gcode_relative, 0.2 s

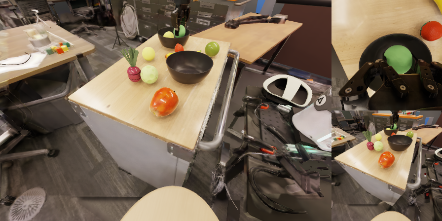R 613 -244 69, 0 0 -100, 19 98 0, 51. Camera 378 466 310, 27 -61 -75, -92 -40 -1

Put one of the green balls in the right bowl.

G91 G1 X1.4 Y-0.1 Z-0.4 A0.0 B-0.4 C-0.1 S11.1
